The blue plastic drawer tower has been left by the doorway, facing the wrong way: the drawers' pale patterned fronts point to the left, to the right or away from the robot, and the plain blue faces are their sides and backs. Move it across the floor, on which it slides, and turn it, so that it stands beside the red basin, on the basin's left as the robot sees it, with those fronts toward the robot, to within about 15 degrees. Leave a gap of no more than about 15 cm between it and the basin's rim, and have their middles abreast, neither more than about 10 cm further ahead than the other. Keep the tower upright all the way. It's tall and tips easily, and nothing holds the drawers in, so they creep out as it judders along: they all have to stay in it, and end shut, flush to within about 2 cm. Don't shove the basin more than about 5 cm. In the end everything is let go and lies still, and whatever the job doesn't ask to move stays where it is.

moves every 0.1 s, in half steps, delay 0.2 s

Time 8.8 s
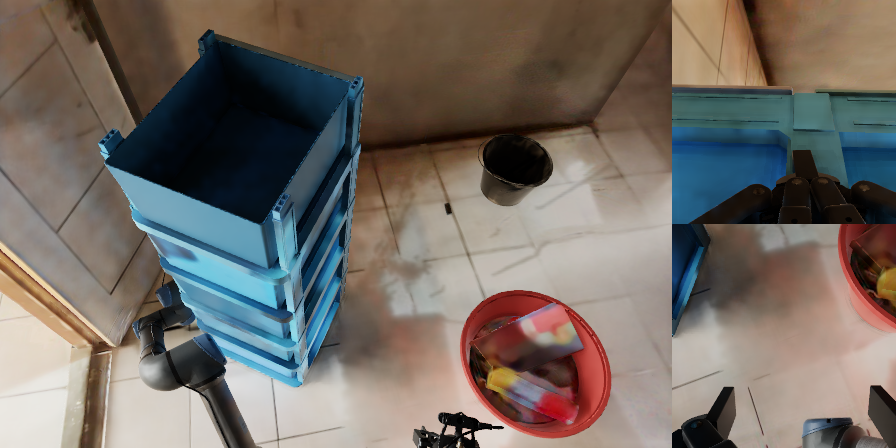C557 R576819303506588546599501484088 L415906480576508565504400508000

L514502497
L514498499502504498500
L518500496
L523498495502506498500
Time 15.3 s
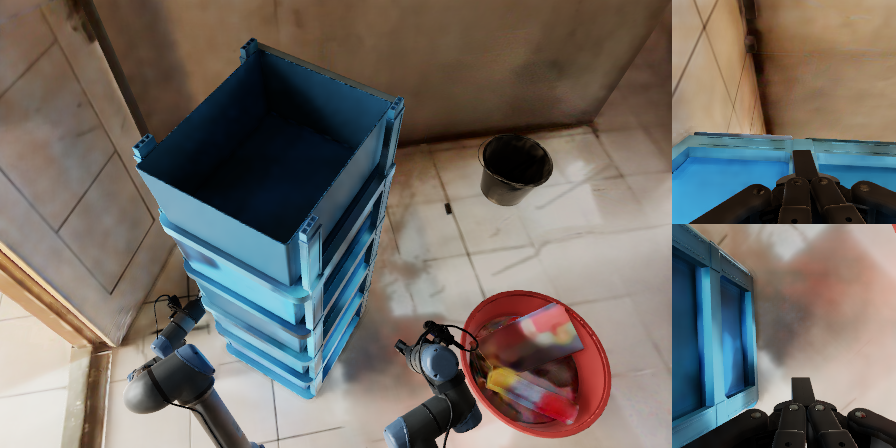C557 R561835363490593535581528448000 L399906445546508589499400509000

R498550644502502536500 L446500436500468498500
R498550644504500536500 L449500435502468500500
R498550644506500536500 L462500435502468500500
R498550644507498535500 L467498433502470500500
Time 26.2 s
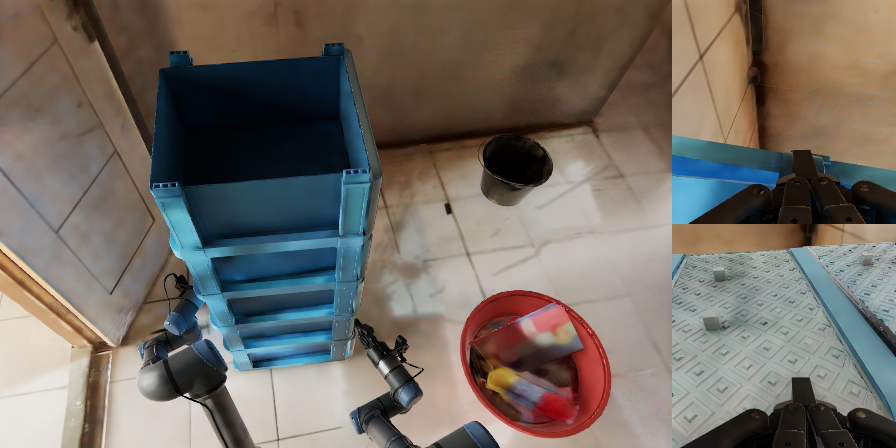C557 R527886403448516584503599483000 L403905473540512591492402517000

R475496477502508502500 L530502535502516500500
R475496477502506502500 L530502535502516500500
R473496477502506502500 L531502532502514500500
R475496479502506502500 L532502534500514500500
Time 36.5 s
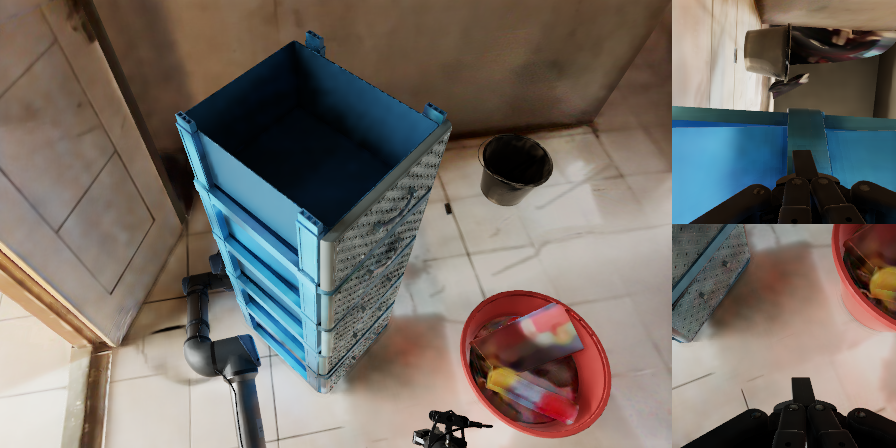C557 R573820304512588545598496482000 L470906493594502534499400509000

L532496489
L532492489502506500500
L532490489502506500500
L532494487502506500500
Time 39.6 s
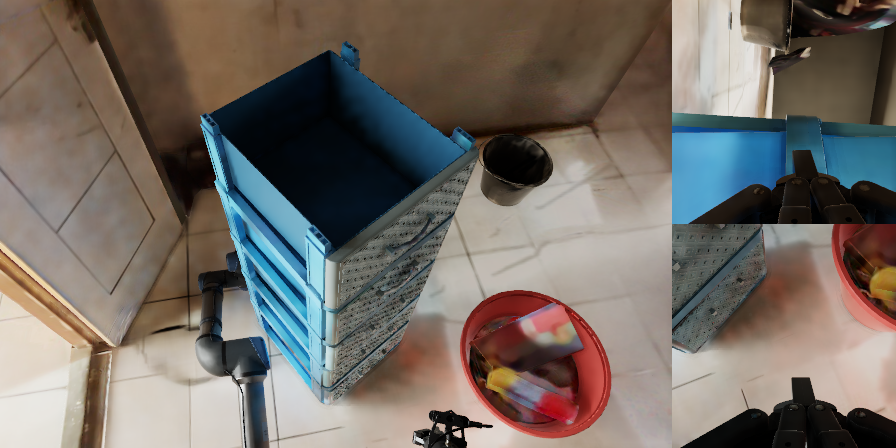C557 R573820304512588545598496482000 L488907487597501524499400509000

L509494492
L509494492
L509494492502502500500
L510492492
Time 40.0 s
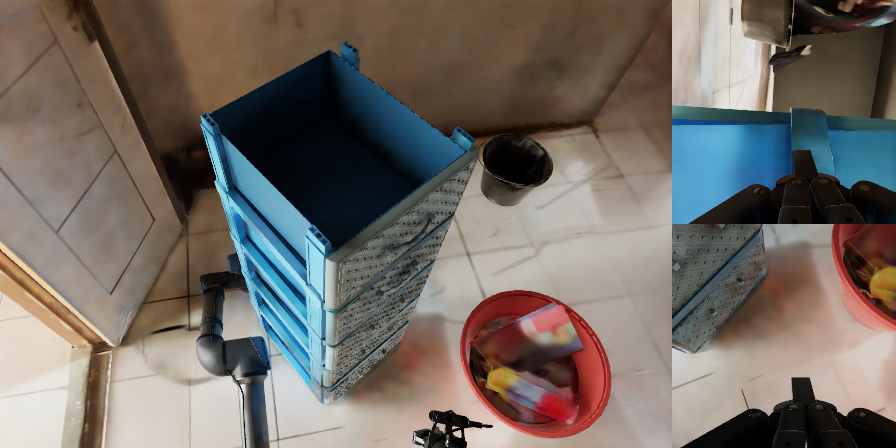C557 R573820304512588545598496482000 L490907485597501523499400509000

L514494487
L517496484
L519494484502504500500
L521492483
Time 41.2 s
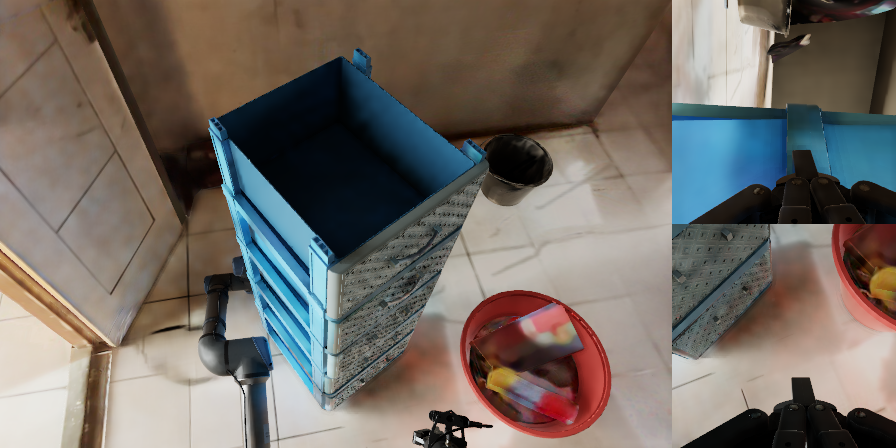C557 R573820304512588545598496482000 L495907480598501520499400509000

L486502521
L488498513
L495502505
hold
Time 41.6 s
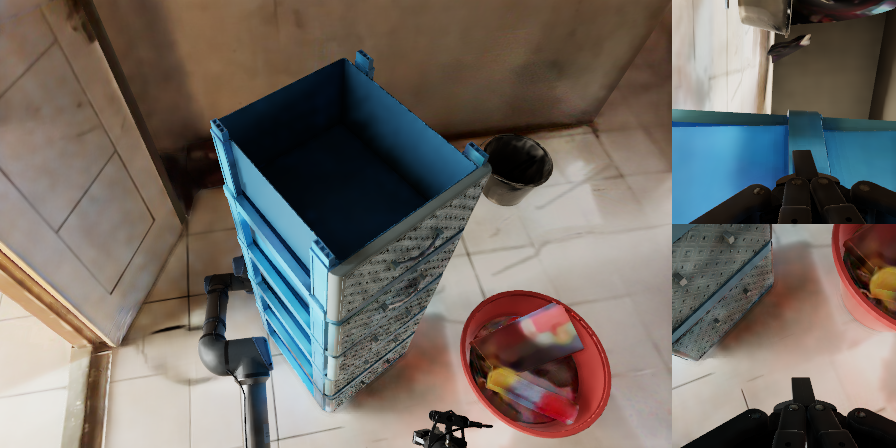C557 R573820304512588545598496482000 L494907481598501520499400509000

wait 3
L503496495
L506492489
L507492486
L511490485500502500500
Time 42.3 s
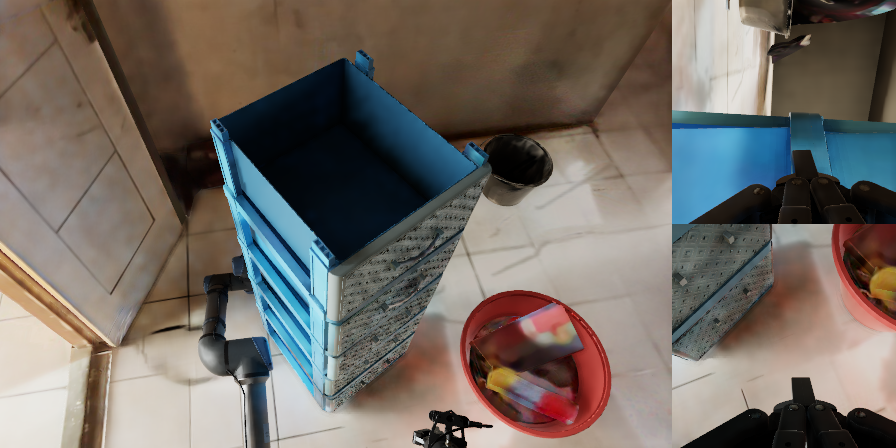C557 R573820304512588545598496482000 L494908480598501520499400509000

L510494490
L510492490
L509494492502502502500
L509492492
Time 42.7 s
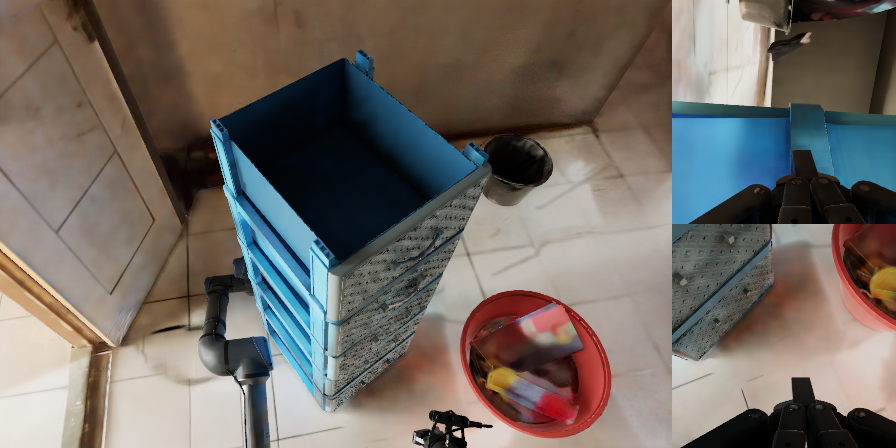C557 R573820304512588545598496482000 L496907478598501519499400510000

L510492492
L512490487500504500500
L515490485
L519490482
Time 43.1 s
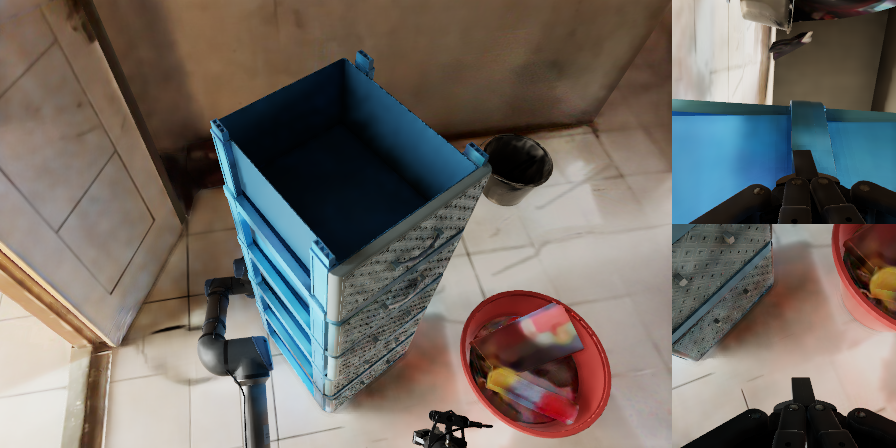C557 R573820304512588545598496482000 L496907477598501519500400509000

L521490481502504500500
L520490479
L522490477502506500500
L523490475502506500500
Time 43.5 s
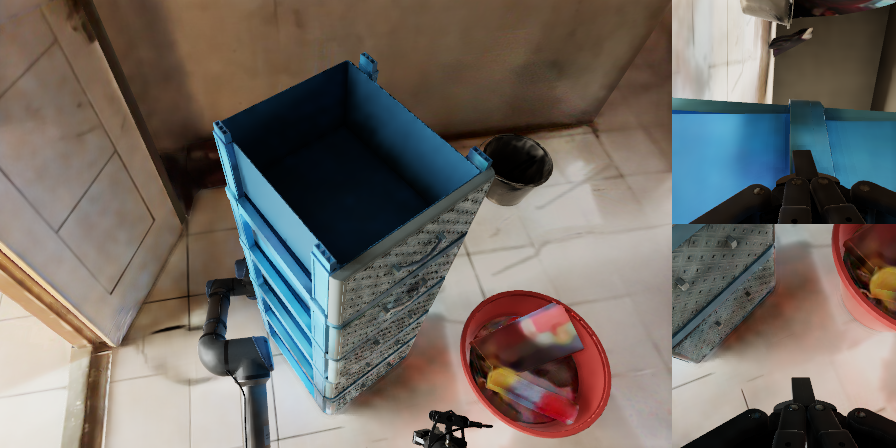C557 R573820304512588545598496482000 L498907475598501518500400509000

L525490474502506500500
L525490472
L525488472500504500500
L525488472500506500500
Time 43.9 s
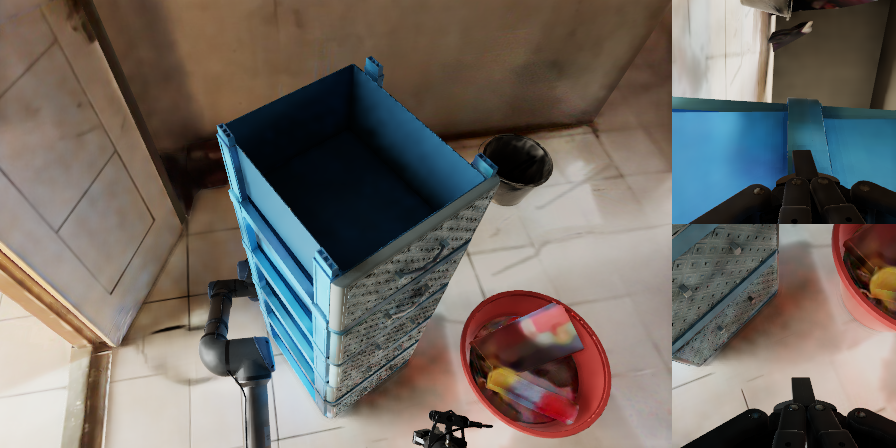C557 R573820304512588545598496482000 L501907471599501515500400509000

L523488473
L523490473
L524490470502504500500
L523490473
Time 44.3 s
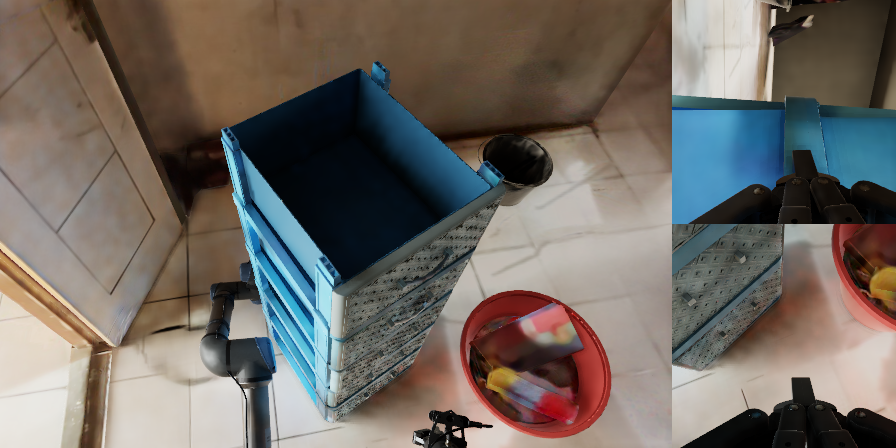C557 R573820304512588545598496482000 L504906467599501514500400510000

L523490473502506500500
L523490473
L523490473
L522490471500504500500
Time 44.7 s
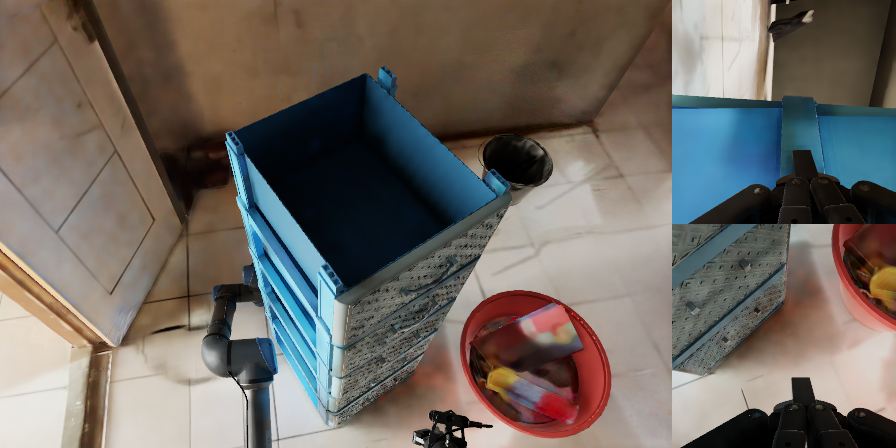C557 R573820304512588545598496482000 L507905463599501512500400509000

L522490471
L520490471502506500500
L520488469
L520490471
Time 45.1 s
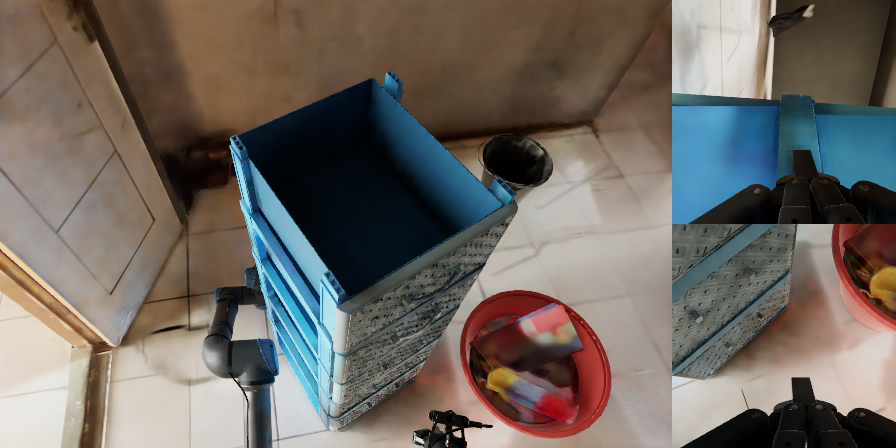C557 R573820304512588545598496482000 L510905459599501510500400509000

L520490469
L522490471500504500500
L520490471
L520490471
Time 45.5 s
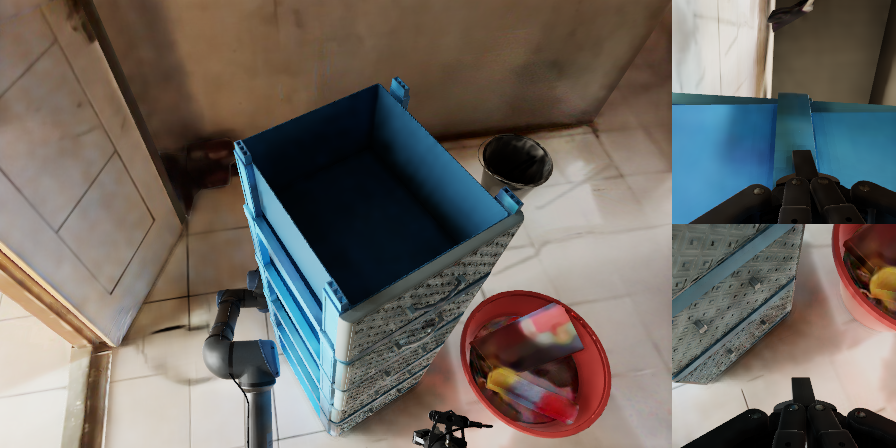C557 R573820304512588545598496482000 L512904455600501509500400509000

L518490470502504500500
L500500500500500500500
L500500500
L491504524
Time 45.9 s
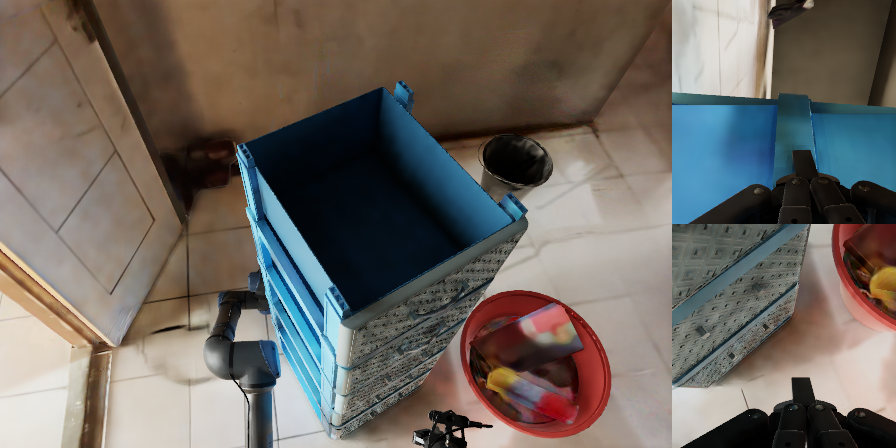C557 R573820304512588545598496482000 L514904452600501508500400510000

L491498516
L495500507
hold
hold
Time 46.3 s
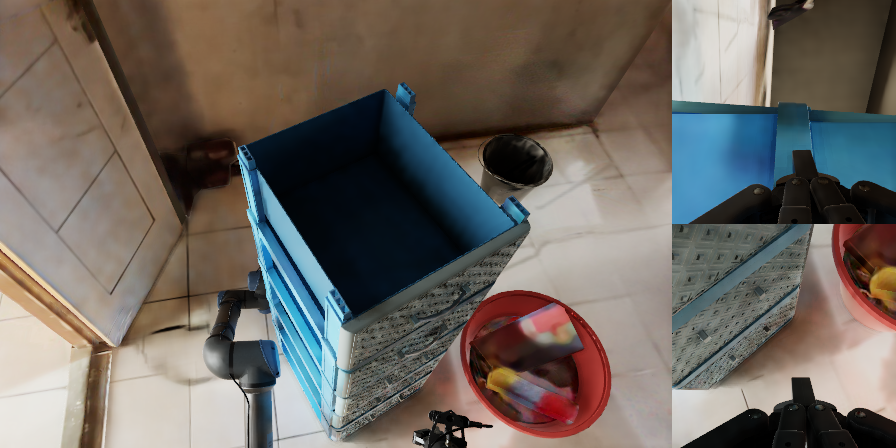C557 R573820304512588545598496482000 L513904454600501508500400510000

hold
L500496500
L500494500
L500494500
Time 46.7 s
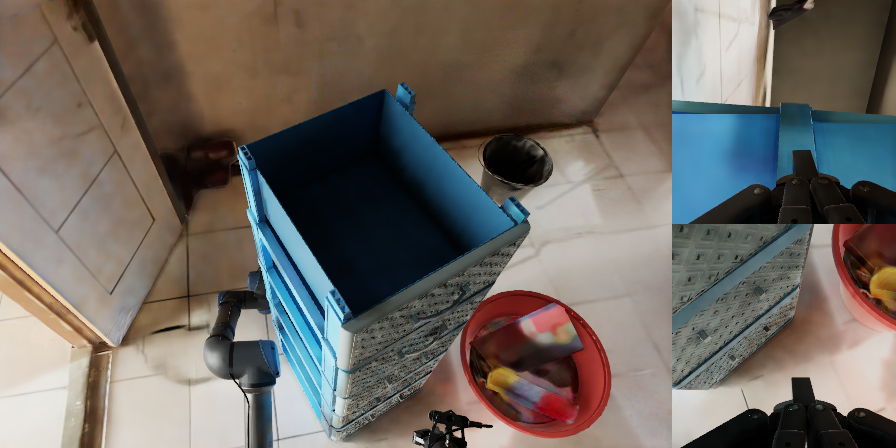C557 R573820304512588545598496482000 L513905454600501508500401510000

L491494496
L480498494500498500500
L478498482
L482498473
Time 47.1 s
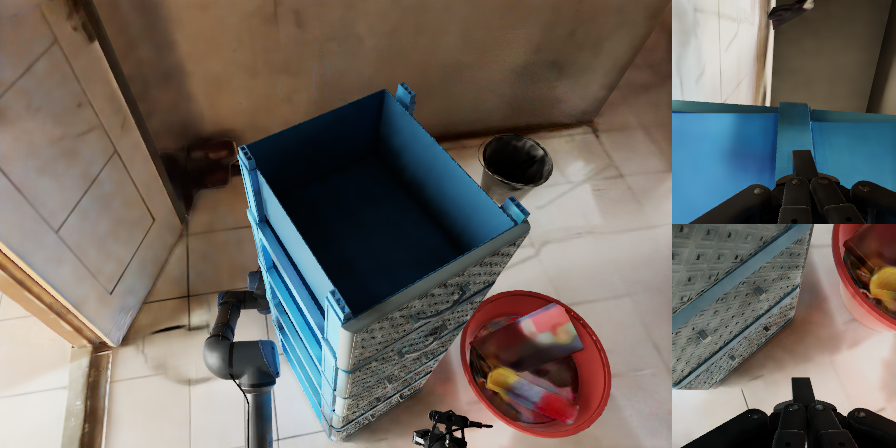C557 R573820304512588545598496482000 L512905454600501508500400510000

L496498472504502499500
L502498481
L508498488504504499500
L508502490502506500500
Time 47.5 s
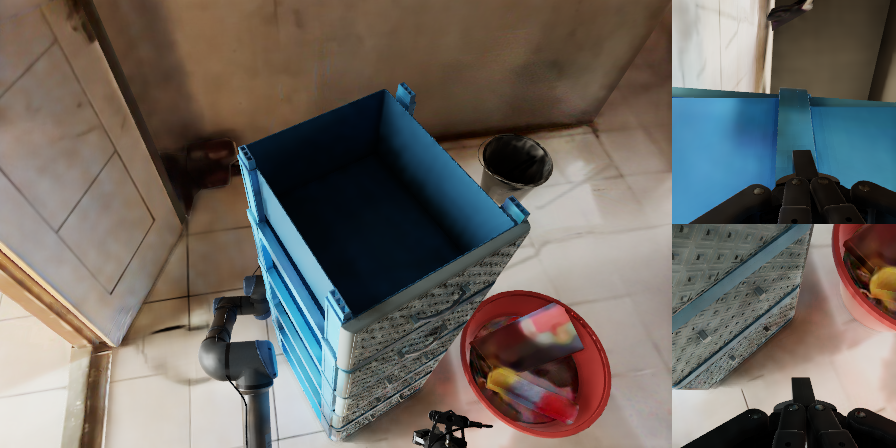C557 R573820304512588545598496482000 L509904450600500509499400509000

L509500492502506500500
L509502492
L510502490500504500500
L514500487502506500500
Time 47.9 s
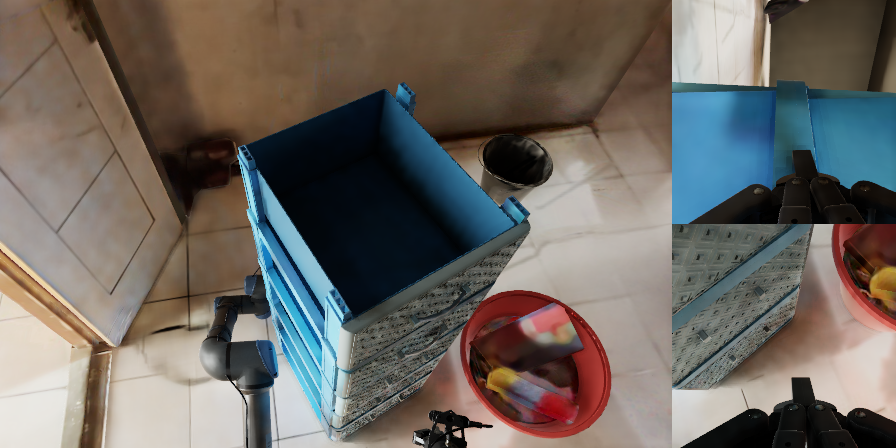C557 R573820304512588545598496482000 L510904449600499506499400508000

L517500486502508500500
L519500486
L521500483
L523500481
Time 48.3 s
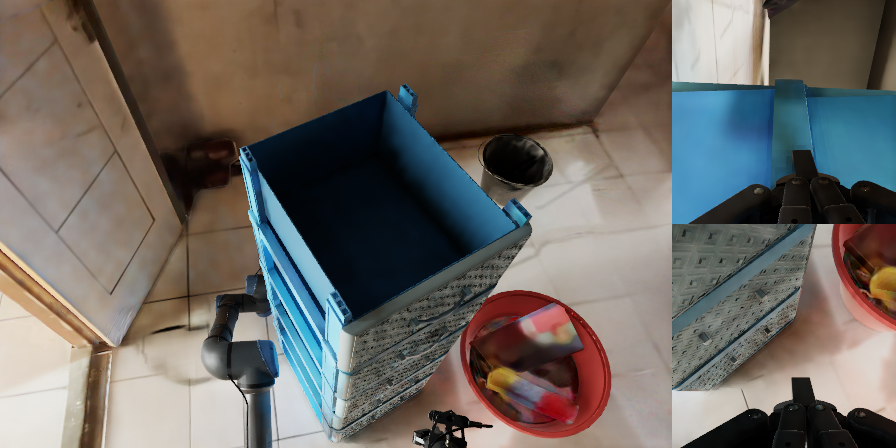C557 R573820304512588545598496482000 L511904447600499504499400507000

L524500480500504500500
L526496480
L524494480500504500500
L524494479
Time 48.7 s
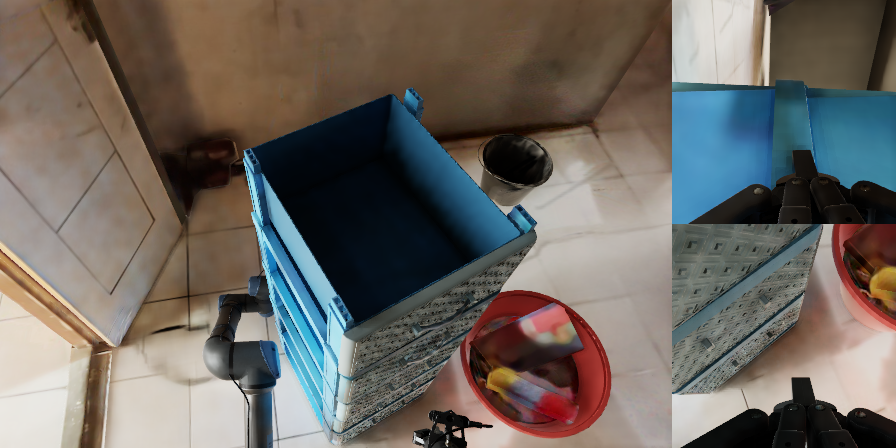C557 R573820304512588545598496482000 L515904445600499503499400507000

L524494479500504500500
L524494479
L524494480500504500500
L524494480
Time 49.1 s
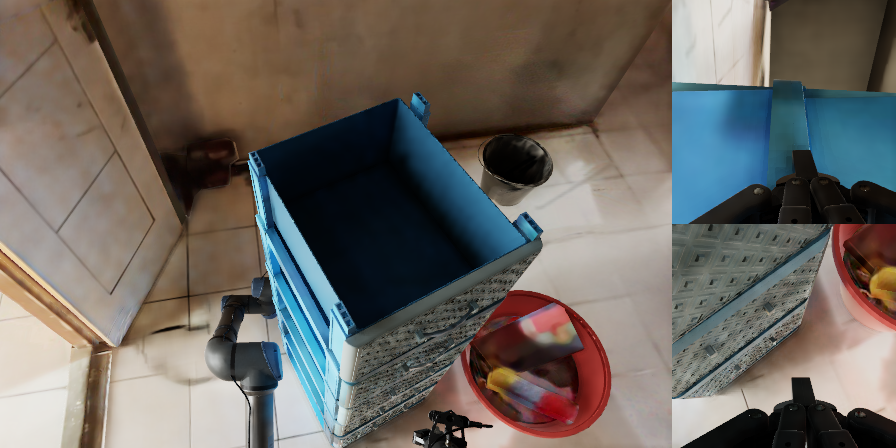C557 R573820304512588545598496482000 L518903442600499502499400508000

L519494484500504502500
L516496486
L505498497
L501502504
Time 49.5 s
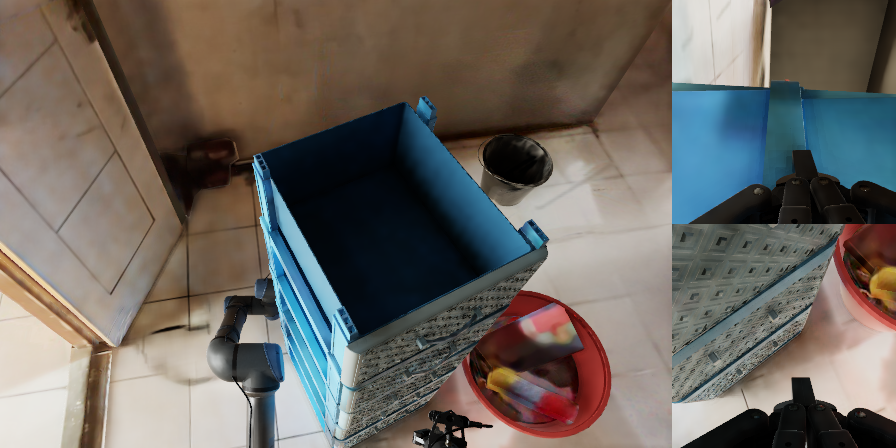C557 R573820304512588545598496482000 L521902440600499501499400508000

L499502506
L501504504
L500504500
L500504500
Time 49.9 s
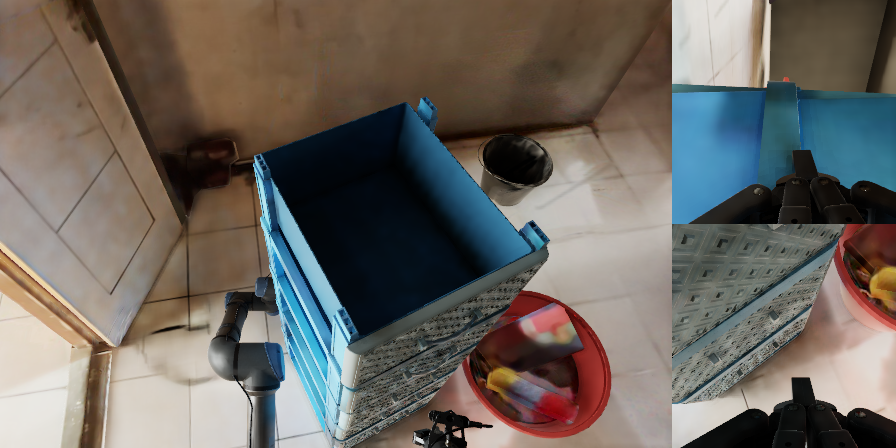C557 R573820304512588545598496482000 L521901440600499500499400508000

hold
L500504502
hold
hold
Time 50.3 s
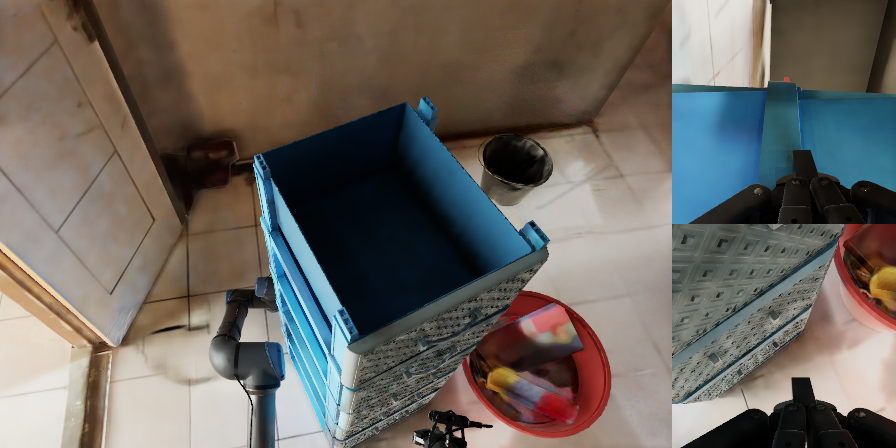C557 R573820304512588545598496482000 L521902440600500500500400508000

hold
hold
hold
hold
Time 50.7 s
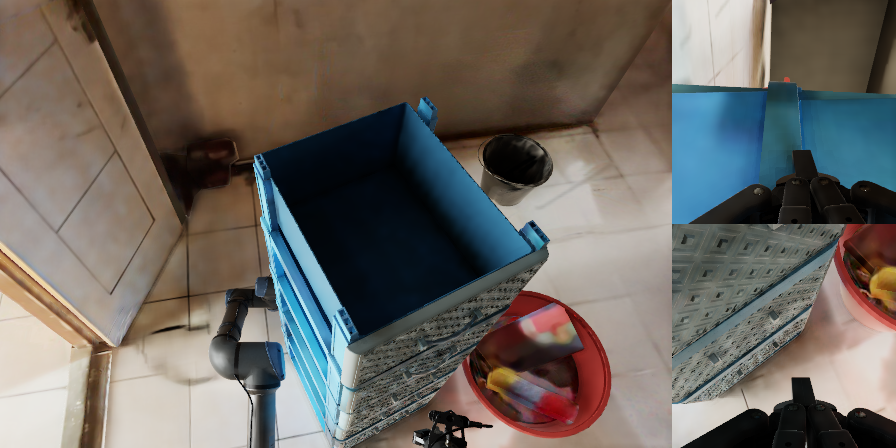C557 R573820304512588545598496482000 L521902440600500500500400508000

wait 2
L483502508500490500500
L466502515500482502500
L436500526502468502500
L420496529505460503500
L390498532509448502500
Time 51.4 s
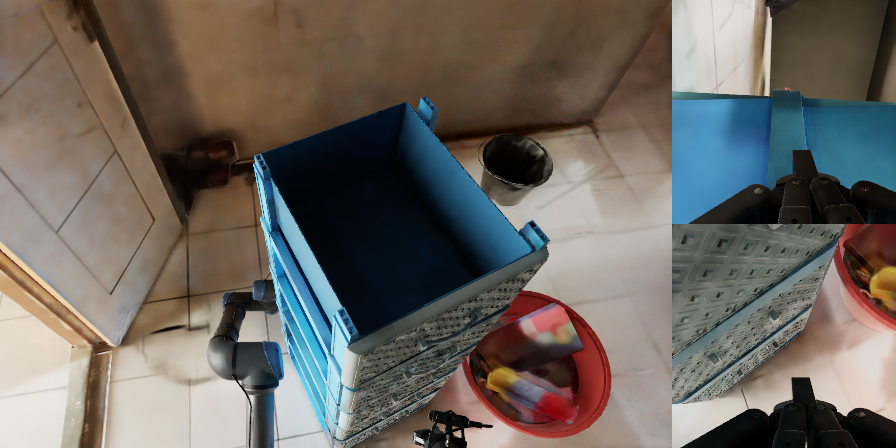C557 R573820304512588545598496482000 L517903442600500507499400508000

L373498529511444502500
L360500524512440499500
L359502518512438499500
L358502508514436499500
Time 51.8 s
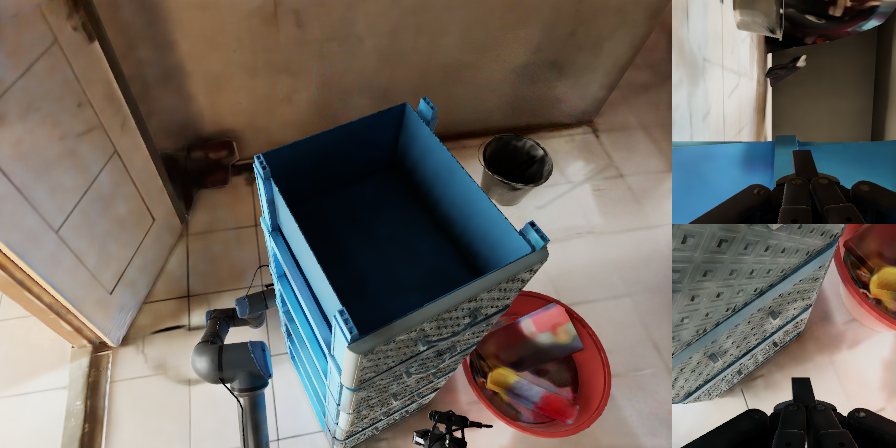C557 R573820304512588545598496482000 L494904448591500542499400502000

L359502501514434499500
L361500482514434497500
L362500468512434498500
L375496439510434498500
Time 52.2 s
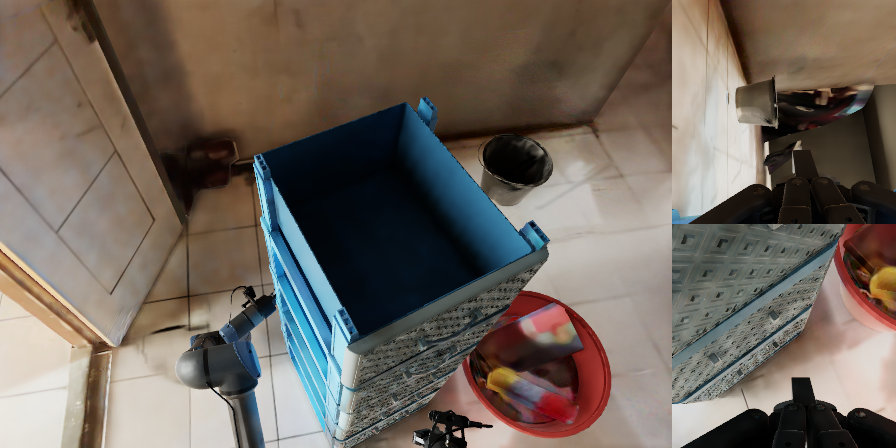C557 R573820304512588545598496482000 L472905449570495572499400494000

L387494422508434498500
L424490393506436499500
L450488378504438499500
L494490364502448500500
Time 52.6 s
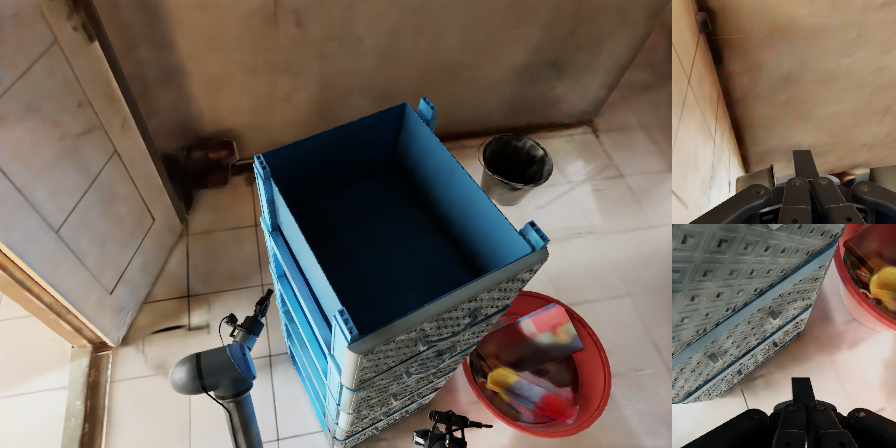C557 R573820304512588545598496482000 L447905435529489595502401488000

L514494366502458500500
L537498378502474502500
L542498391505482503500
L541500416505492503500
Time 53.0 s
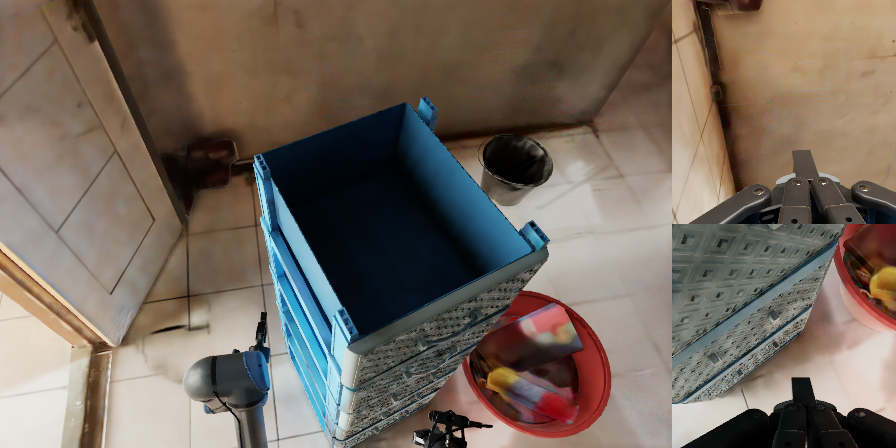C557 R573820304512588545598496482000 L449904411501488599506401487000

L538502431
L527502453
L519502465500500502500
L507502484
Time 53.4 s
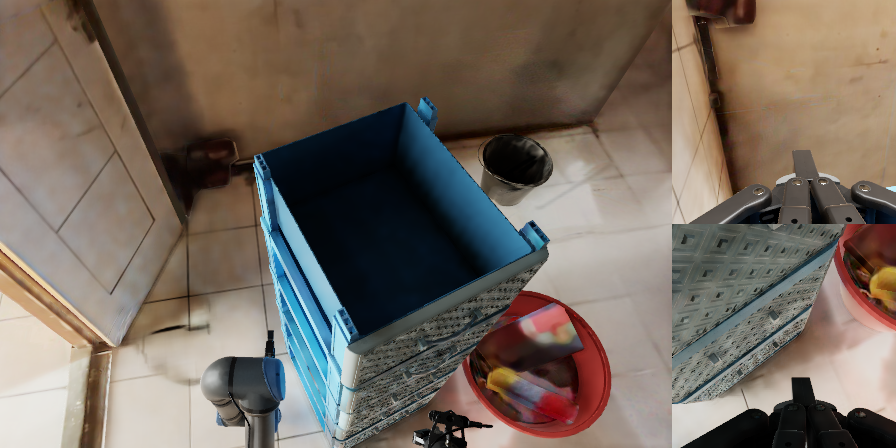C557 R573820304512588545598496482000 L455904398498485599507401485000

L503500493
hold
hold
hold
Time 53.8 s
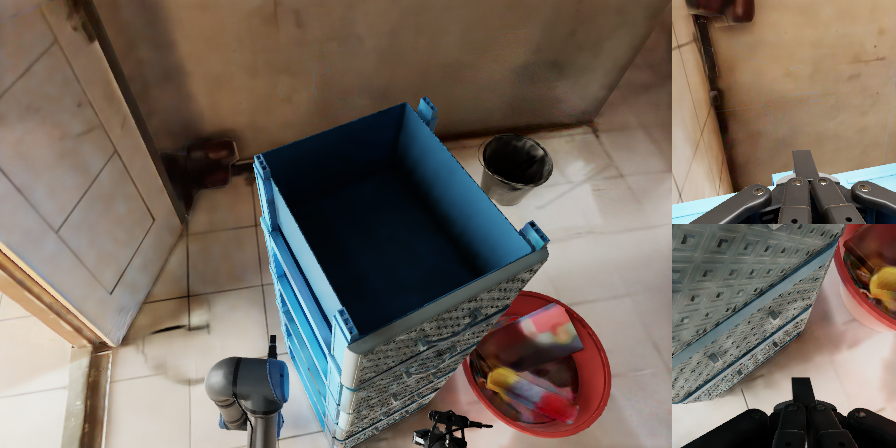C557 R573820304512588545598496482000 L457904395498485599508401485000

hold
L506498501
L511500504
L521500510500504500500
L526500515
L525500513500506500500
L521498510
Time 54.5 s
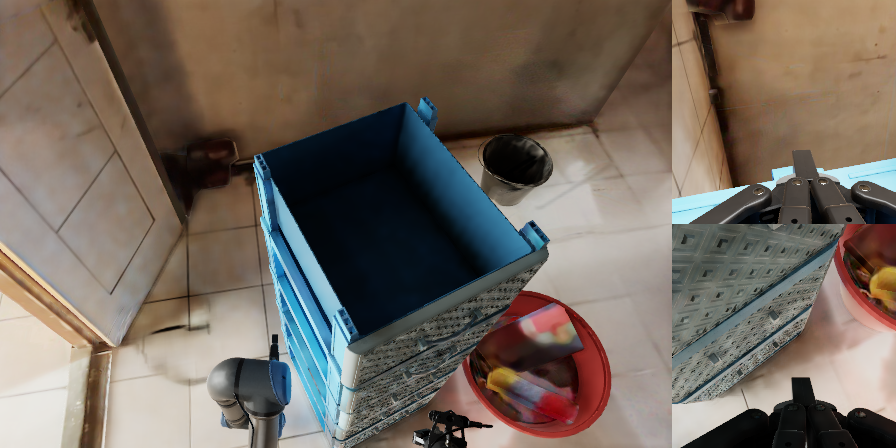C557 R573820304512588545598496482000 L459904397500485599508401486000

L511498506
L511498506500502500500
L509498506
L512498508500504500500
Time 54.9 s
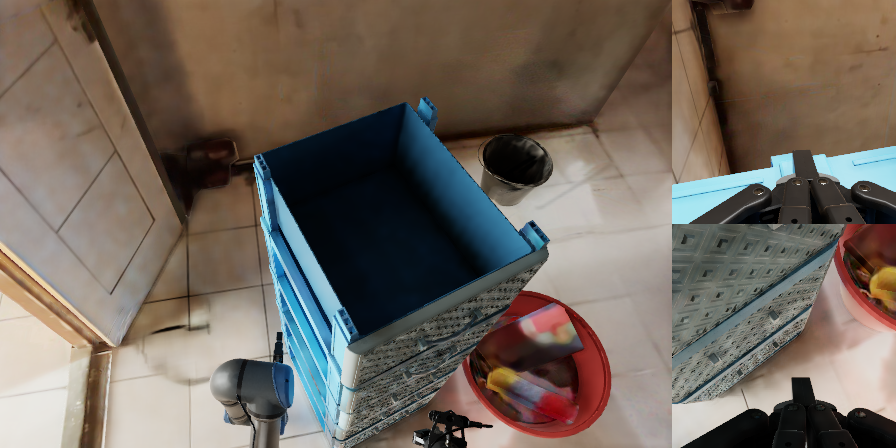C557 R573820304512588545598496482000 L462904398501485599508401485000

L512498510
L513498514502506500500
L518496519502506500500
L521496520500508500500
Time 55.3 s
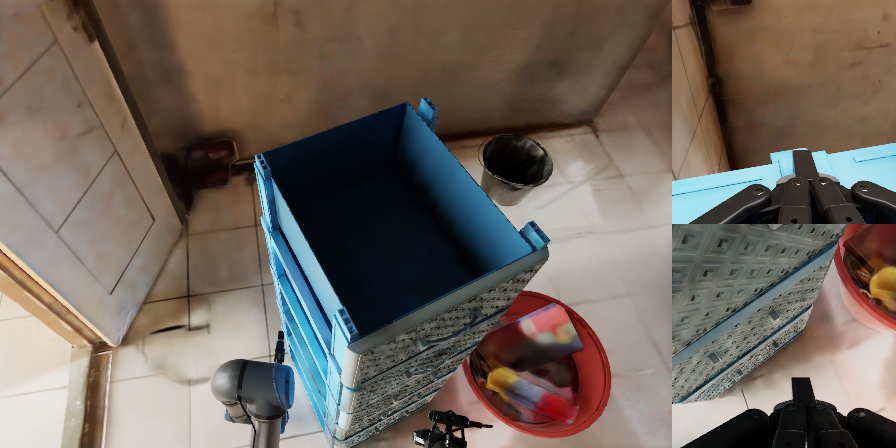C557 R573820304512588545598496482000 L464904400503485599508401485000

L523498522498506500500
L523498522500506500500
L523496522500506500500
L523496522500508500500
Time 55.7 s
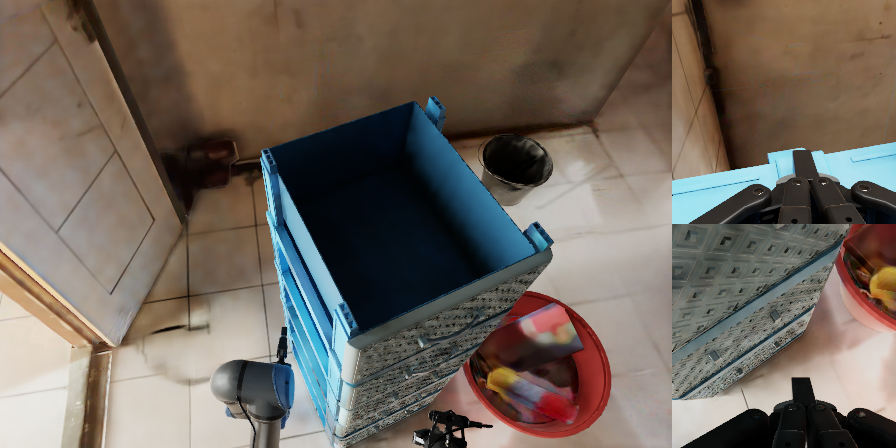C557 R573820304512588545598496482000 L467903403506485599507401485000

L525498521500508500500
L525496521502508500500
L525498519500506500500
L525500521500508500500
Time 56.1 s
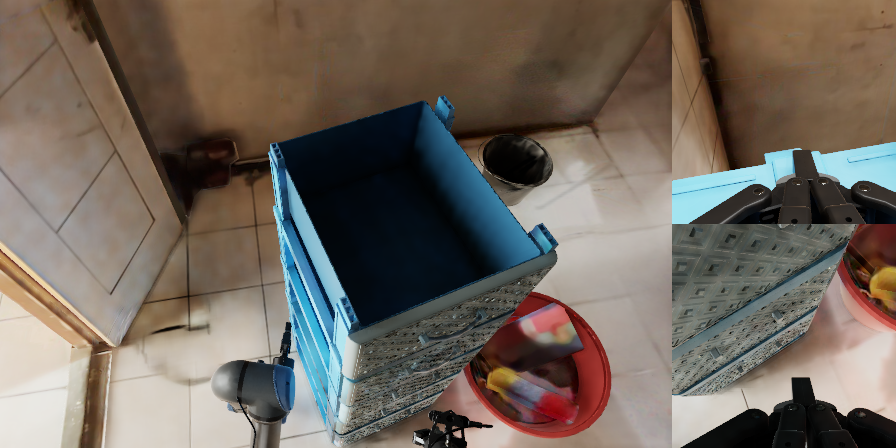C557 R573820304512588545598496482000 L471902408510485598506401484000

L525500521500508500500
L525496521500508500500
L525498519498506500500
L527498519498506500500
